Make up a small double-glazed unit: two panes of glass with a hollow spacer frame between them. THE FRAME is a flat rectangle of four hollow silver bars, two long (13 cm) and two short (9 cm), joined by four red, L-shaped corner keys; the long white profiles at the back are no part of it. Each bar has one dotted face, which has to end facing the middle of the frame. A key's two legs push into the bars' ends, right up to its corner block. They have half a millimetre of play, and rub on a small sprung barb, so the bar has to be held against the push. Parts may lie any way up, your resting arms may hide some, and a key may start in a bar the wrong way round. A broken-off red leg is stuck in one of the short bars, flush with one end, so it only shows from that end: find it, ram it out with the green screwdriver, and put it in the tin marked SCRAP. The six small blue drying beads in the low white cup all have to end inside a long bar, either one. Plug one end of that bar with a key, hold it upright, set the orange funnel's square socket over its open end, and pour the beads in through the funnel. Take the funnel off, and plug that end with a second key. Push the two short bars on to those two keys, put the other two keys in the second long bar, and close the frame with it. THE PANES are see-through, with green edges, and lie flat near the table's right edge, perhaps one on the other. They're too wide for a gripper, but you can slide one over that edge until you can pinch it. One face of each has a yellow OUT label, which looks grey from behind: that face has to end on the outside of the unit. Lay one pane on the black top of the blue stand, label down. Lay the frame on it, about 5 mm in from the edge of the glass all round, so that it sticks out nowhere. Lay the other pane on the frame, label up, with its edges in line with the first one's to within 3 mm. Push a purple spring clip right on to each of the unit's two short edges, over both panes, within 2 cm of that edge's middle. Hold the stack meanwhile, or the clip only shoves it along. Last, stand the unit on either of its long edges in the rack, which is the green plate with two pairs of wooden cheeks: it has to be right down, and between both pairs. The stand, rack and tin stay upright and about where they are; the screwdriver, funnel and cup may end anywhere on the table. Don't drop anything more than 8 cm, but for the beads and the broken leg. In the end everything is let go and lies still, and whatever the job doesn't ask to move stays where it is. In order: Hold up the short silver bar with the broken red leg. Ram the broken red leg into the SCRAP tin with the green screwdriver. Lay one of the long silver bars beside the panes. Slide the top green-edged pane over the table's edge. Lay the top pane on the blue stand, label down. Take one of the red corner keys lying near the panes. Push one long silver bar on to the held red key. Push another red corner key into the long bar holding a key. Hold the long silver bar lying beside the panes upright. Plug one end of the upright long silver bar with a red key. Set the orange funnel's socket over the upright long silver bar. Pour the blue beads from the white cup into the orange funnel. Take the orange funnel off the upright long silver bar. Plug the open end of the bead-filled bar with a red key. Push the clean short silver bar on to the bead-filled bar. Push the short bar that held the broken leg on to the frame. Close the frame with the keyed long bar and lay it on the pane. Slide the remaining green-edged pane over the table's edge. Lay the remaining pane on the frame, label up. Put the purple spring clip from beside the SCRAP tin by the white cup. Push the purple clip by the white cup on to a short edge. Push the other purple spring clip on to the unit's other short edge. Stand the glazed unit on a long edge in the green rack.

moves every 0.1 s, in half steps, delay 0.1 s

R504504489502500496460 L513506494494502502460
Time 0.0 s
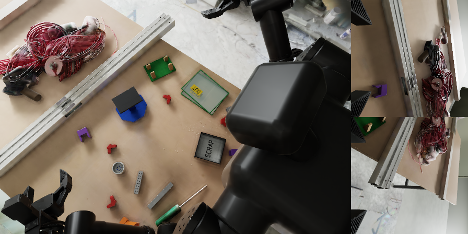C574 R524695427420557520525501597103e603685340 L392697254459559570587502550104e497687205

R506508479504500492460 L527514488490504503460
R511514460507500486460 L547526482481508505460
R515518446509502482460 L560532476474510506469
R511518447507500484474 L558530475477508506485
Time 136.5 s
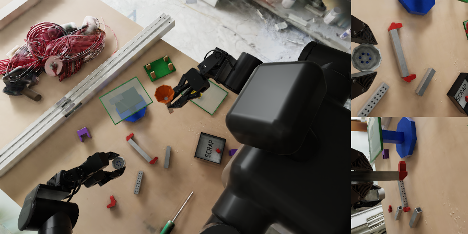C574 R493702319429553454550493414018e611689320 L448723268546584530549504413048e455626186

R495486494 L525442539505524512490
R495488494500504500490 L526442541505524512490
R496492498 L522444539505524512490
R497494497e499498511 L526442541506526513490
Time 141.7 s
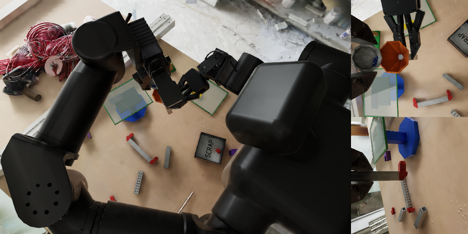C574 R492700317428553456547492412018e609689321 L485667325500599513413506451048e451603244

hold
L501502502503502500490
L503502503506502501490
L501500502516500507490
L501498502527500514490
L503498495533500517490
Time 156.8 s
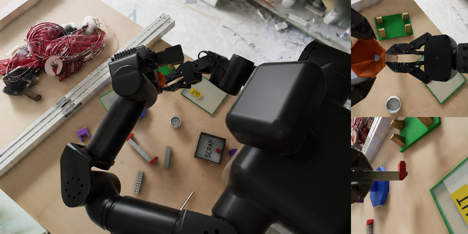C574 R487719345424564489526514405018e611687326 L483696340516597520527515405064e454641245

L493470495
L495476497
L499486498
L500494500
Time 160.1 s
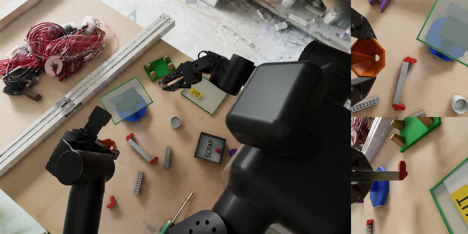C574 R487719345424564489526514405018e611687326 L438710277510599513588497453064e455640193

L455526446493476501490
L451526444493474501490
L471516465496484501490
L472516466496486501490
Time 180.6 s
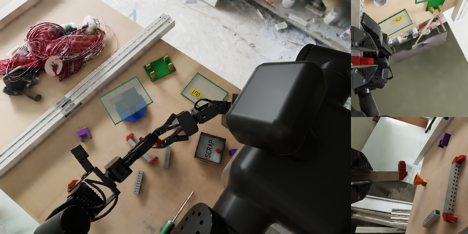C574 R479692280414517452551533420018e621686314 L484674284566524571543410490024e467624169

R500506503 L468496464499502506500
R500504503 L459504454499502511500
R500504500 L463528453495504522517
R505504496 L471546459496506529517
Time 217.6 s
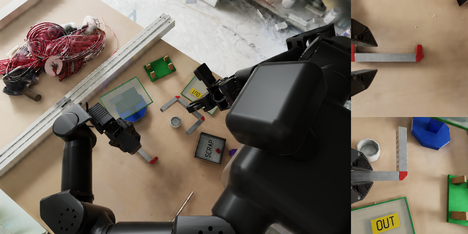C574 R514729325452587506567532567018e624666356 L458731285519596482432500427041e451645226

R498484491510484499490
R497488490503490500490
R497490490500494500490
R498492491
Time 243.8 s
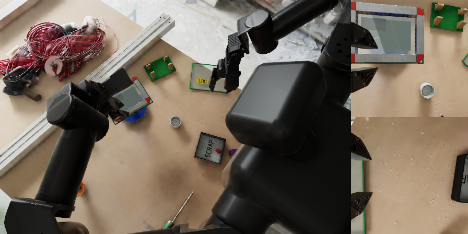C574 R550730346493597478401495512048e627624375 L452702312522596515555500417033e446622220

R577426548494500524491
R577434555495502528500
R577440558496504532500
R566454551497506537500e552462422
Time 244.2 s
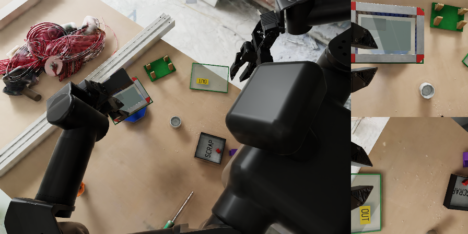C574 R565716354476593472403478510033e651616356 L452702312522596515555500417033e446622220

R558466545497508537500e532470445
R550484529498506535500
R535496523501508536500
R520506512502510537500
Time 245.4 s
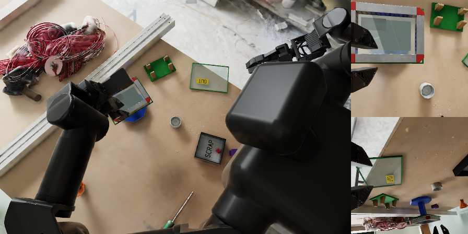C574 R577719366412546489453413514033e661633331 L452702312522596515555500417033e446622220

R485544510511510538500
R477550514512510537500
R475554513512508537500
R479534509506506523500
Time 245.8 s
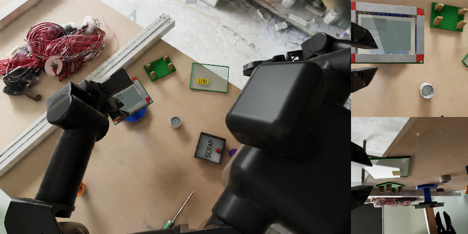C574 R575729369403523498477403507033e657646330 L452702312522596515555500417033e446622220

R476528509504504515500
R481528508506504516500
R481532505506504516500
R481526505505504512500e462558485
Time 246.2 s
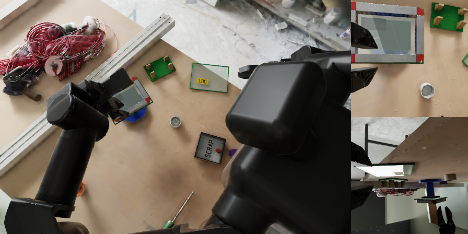C574 R572736370401511502489401503033e650658331 L452702312522596515555500417033e446622220

R484518506503502510500e466552481
R486506512503504510500
R487504513504504507500
R490508506502502506500
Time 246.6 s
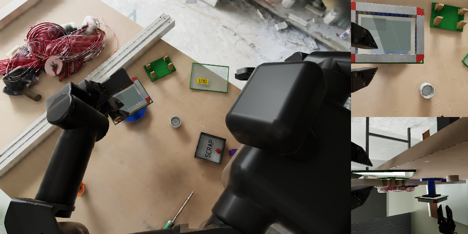C574 R570739370400505503495400501033e645666329 L452702312522596515555500417033e446622220

R491510502499502506500
R491508502501502507500e474530488
R491510502502500506500e473532486
R491502510502504506500
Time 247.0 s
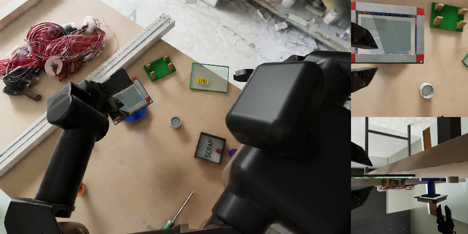C574 R569742370400502503498400500033e641670328 L452702312522596515555500417033e446622220

R492496509
R497498503
R497498503
R497498503
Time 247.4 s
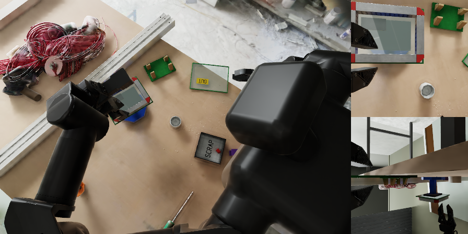C574 R568742371400500505500400499033e639672327 L452702312522596515555500417033e446622220

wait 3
R488498502
R477498504
R461496504
R451496504
R456496503
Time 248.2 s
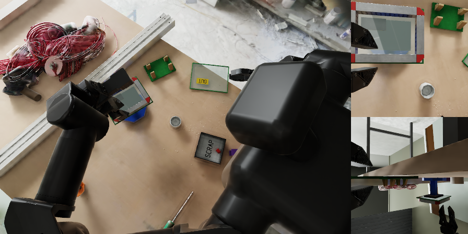C574 R563743371400501505499400499033e637673327 L452702312522596515555500417033e446622220

R466494503e480518488
R477496501e484516487
R485492507
R494496505501500502467
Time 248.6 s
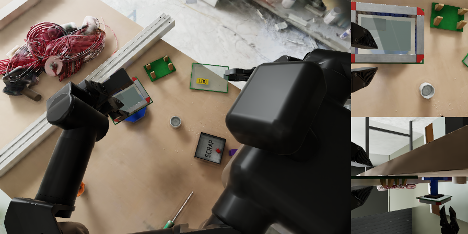C574 R558743371400500505500400499033e635676325 L452702312522596515555500417033e446622220

R497498500500500500467
R499500498500500500476
R500500500500500500494
hold
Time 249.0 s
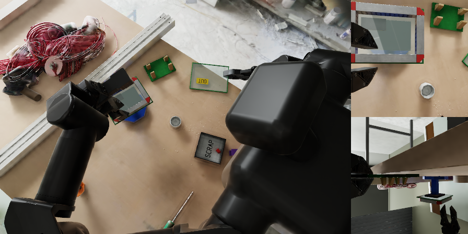C574 R557742372400499505501400499005e635676325 L452702312522596515555500417033e446622220

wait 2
R500482500
R500462500
R502444499
R500440500
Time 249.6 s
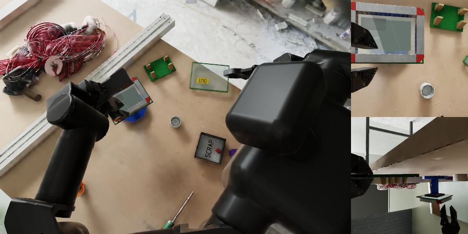C574 R557739372400501505499400499005e637675323 L452702312522596515555500417033e446622220

R500462500
R500482500
R499490498
R497490500
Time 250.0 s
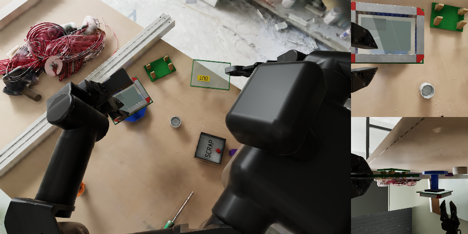C574 R557734372400501505499400499005e640673321 L452702312522596515555500417033e446622220

R498490501
R498490501
R497490503
R497490503
R497490503
R497490503
R497490503
R498492501
R498494501
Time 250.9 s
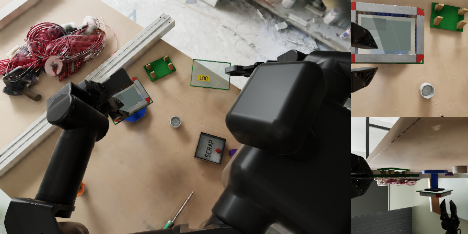C574 R557733372400501505499400499005e640673321 L452702312522596515555500417033e446622220

hold
hold
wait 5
R503496497 L507502499503504503517
R506492498500498497496 L513502500504508507517
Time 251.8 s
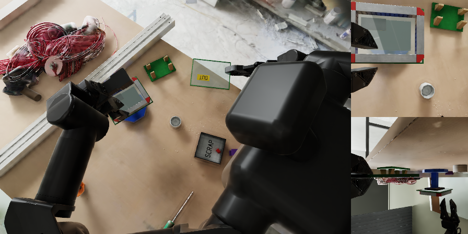C574 R557732372400500505500400499005e640673321 L452702312522596515555501417033e446622220

R512484495501496492496 L529504497506518513513
R516474494503496487496 L540504495510526518505
R519462492503494485496 L550506492511532519500
R522458489504492483496 L550508492512532521500
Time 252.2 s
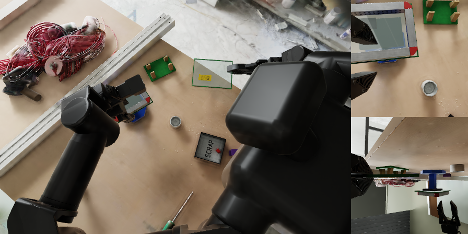C574 R558728371400506503494400498005e644669319 L458702313513597519542512410048e446621217

R522454492506490482496 L552510491514532520500
R519454495505488481496 L552512488514532517500
R513452497505488481496 L551512486514532514500
R507452499505488481496 L551510486516532513500
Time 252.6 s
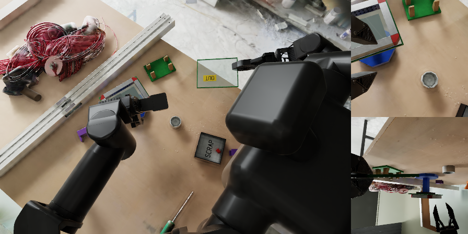C574 R562719369402518496482402495005e651661318 L468704312504596528518526405048e447621213

R502452499506486482496e527454527 L550510485516532513500e506516464
R498454501507484484496e524452535 L548512483516534513500e508518460
R496458498506484482496 L551514481516534510500
R492456499504484483496 L550514479518532509500
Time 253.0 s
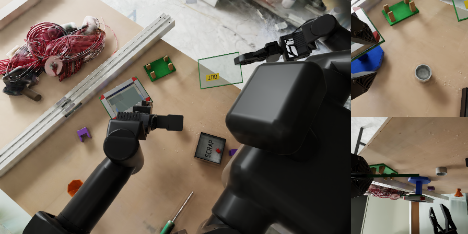C574 R561709369406530487471405490005e655653323 L477705310502592539491539409048e448623206

R484454500504482486496 L547512479519532507500
R482456500505480488496e507446562 L548512476516532507500
R476460496504480489496e502442568 L545510476516530507500
R472464495504480489496 L547508479518532506500
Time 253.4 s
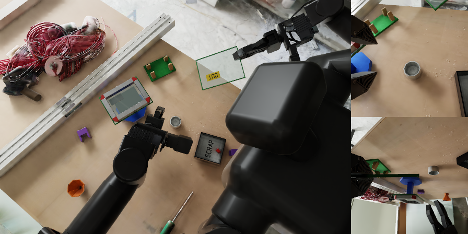C574 R558699369411539477465408483005e656645333 L486706307507586551467551420048e450624198

R465468493502478493496 L545510478519532505500
R457468492501478494496 L542508478519532505500
R448476491500482497496 L542508475517532504500
R444482489500482500496 L540508477518532503500
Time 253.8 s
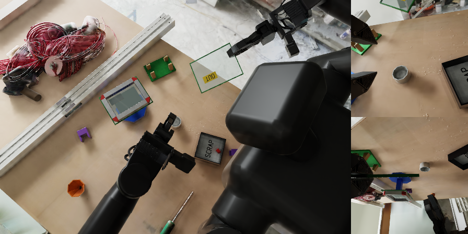C574 R549692367417542464464410477005e653637347 L496706304517577561447559439048e453625191

R443490485497484503496e463468565 L539508478519530505500e516514469
R440490487495486504496e460464565 L538510476519530505500e515514472
R443500482494488502496 L543508477518532503500
R442504483495490504496 L540508477518532503500
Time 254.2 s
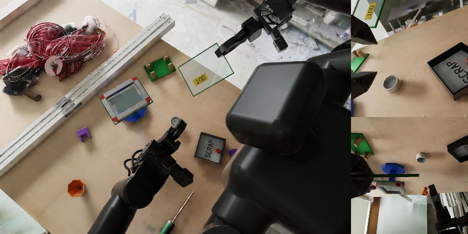C574 R537689364420539455469408475005e646631359 L504707300530568567433565464048e455627186

R439504483497492505496 L540508480518532503500
R439506483495492507496 L539510478518532503500
R439508480494492505496 L542508478518532503500
R442512481495494504496 L542510478517532504500
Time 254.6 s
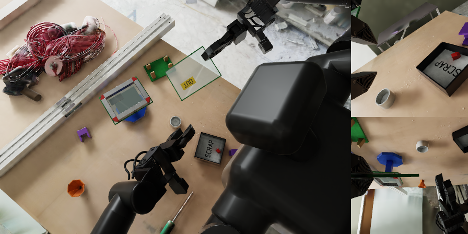C574 R524688360421533449476406477005e636625370 L512707297544559568425566491048e456628185

R443514482494496505496 L542510478517532504500
R445518478494494505496 L545510478517534504500
R446522480495494504496 L545512478517534504500
R445522481495496504496e423492530 L546512480517534504500
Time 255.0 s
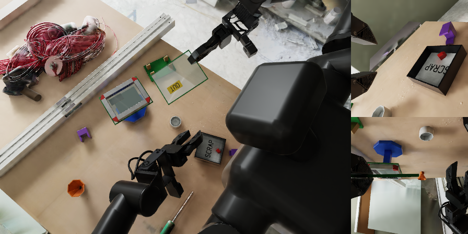C574 R512689357421525445482403481005e621618379 L521708293558552563424562519048e455629186

R445520481494496505496e427504525 L544512481517534504500
R442518481492498506496 L546514483518534506500e495524522
R441520479494498505496 L546516483518534506500e495526525
R442518481494496505496 L547514484516534507500
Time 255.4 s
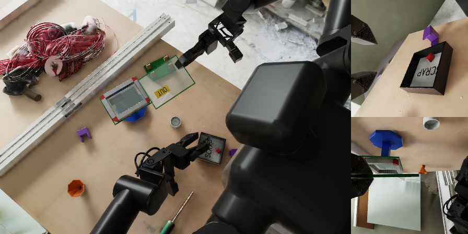C574 R500691353420519443487402486005e606617384 L529710289570548554429554545048e454632191

R439516483495496507496 L547514484516536507500
R438518484495498507496 L547514484516536507500
R438518484495500507496 L547520484516534510500
R439520486495498507496 L550520485515534511500
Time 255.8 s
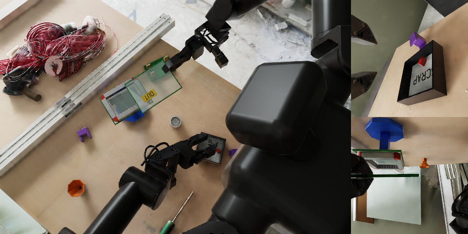C574 R487693349420512441492401491005e590620385 L537713287578547541440542568048e452635198

R440518487494498508496 L550518485515536511500
R437520487492500506496e440544487 L550520485515536511500
R439522489494500505496e442546483 L550522485514534514500e496522555
R440520490494500505496 L551524486514534514500e499522558
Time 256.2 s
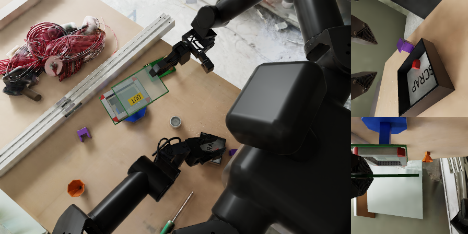C574 R476696347420506440497400495005e579626384 L545717284582550528453530583048e450638207

R450522493497498505496 L552522488514534514500
R459524495497498505496 L552524488516534516500
R472528497 L552526485514534517500
R483526498 L550526485511530517500
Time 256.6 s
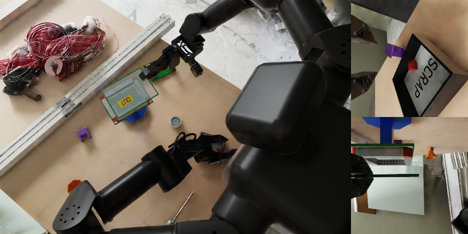C574 R466700345421500439501400499005e567634380 L555723282580559514474514596048e450642221

R492518499 L538518489509520511500
R496512501 L531514490508516509500
R497508500 L525516490506514510500
R498508501 L526512491505514509500
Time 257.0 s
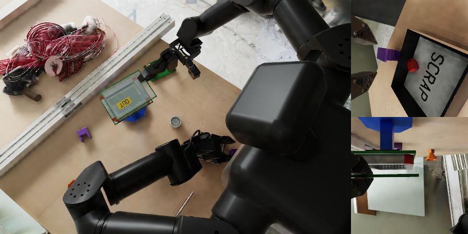C574 R464703345421500439501400500005e564637378 L561727280575565507486505599048e452644232

R497506503 L522510492504512505500
R497506503 L518508493504510505500
R498504501 L512508493503506503500
R498504501 L513506494503506503500
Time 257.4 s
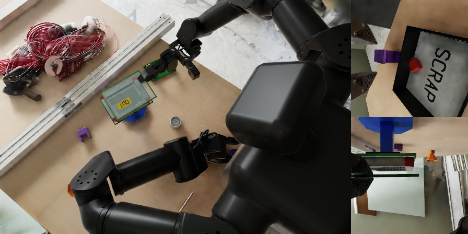C574 R464704345421500439501400500005e564638377 L565729280573568504493502600048e453645238

R498504501 L513508494501506504500
R498504501 L513506494503506503500
R500504503 L512506495503506503500
L509504495
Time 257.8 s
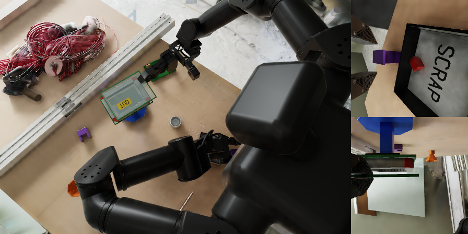C574 R464705345421499439501400500005e563638377 L566730279571570503496500600048e454645241

L507502496
L503500497
hold
hold
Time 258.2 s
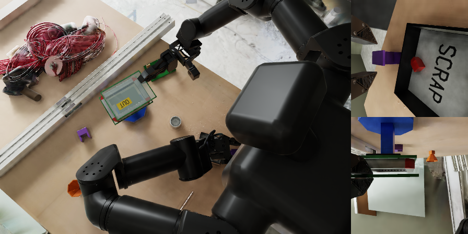C574 R464705345421499439501400500005e563639377 L567730279570571502498499600048e455645243

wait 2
R500504500
R501510502497500500496
R501512502
R501514502
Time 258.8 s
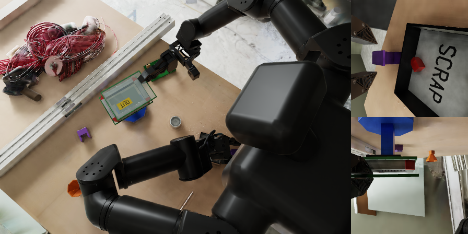C574 R464706345421499439501400500005e563640376 L567730279570571502498499600048e455646243

R500514503
R501512502
R501510502
R503510500
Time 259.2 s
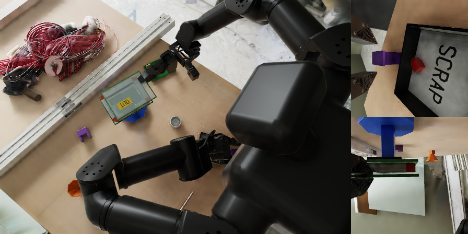C574 R464707346421498439502400501005e562641375 L567731279570571502498500600048e455646243

R502508499
hold
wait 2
R500502500500500500521
R500502500500500500521
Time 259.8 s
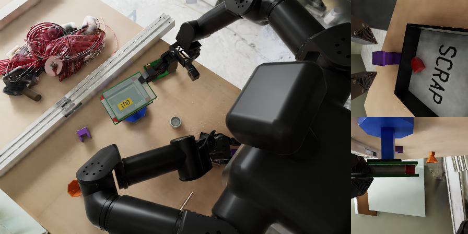C574 R464708345421498439501400501006e562641375 L567731279571571502498500600048e455646243

R500502500500500500518
R503504500500500497507
R503504500
R503504500
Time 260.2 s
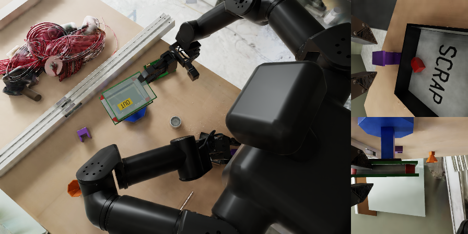C574 R464708345421499439501400501024e561641375 L567731279571571502498500600048e455646243

R503504503
R503504503
R508504506 L511508501
R513506510 L521516501
R532510520500504497500 L534528500
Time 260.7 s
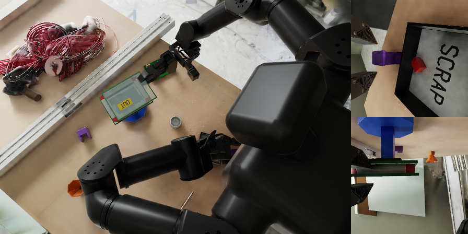C574 R464708346421498439501400501024e562641375 L569731279571571502498499600048e456647244

R547512528499506496500 L543536498499502498500
R546518521493512488500 L540534498
R533522509489518481500 L530528498
R526524494485520476536 L518516500
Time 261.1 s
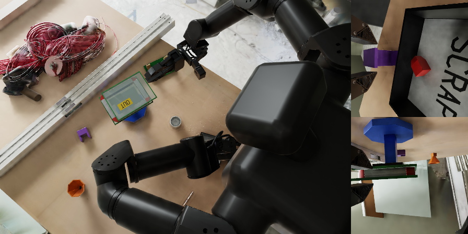C574 R471710349417501444496400505024e569640378 L575737279571570501499500600048e461653248

R521520491481522474535 L510510499
R518518487478520474528 L503506500
R517516489478518474511e549500509 Le503514487
R515516490477518472500e545500507 Le502514483
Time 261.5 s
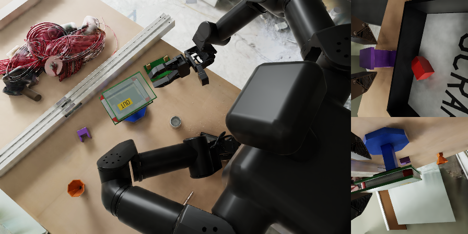C574 R474714347411510456479404520058e577638381 L578739278571570501499500600048e462655248

R513512494474518475500
R514512491474512475500 L500498503500498500460
R512512493473510473500 L497500503500500500460
R509508495471510475500 L497500503500500500460
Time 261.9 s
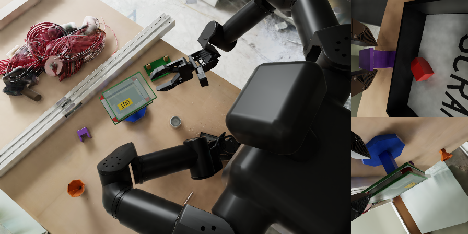C574 R475716346409520464465415540060e583638382 L578739278571570500499500600034e463657247

R509506495469508479500 L495502504501498502474
R509504498468506480500 L495502504501498502474
R508508501466504478500e516512497 L497500503500500500474
R505506503468502480500e513516497 Le501510489
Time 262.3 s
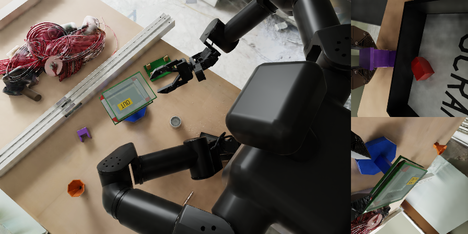C574 R476716345411526463456433560060e584638382 L578739278571570501499500600026e463657246

R502502506466502484500 L497502503e501510486
R502500506464500485500 L495490507
R503502500464500485500 L491480508
R503502500468498490500 L482468515
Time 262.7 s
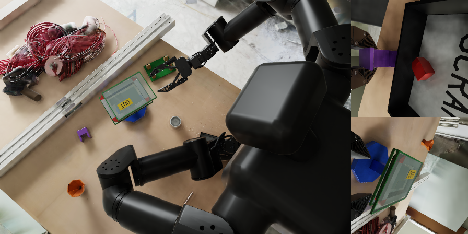C574 R476715346413525457450457575060e585641381 L578738278572570500499500600026e462657245

R503502497475498495500 L475466520
R503506500481498495500 L475470523
R503504497485498497500 L478478518
R502502499483498498500 L483482514
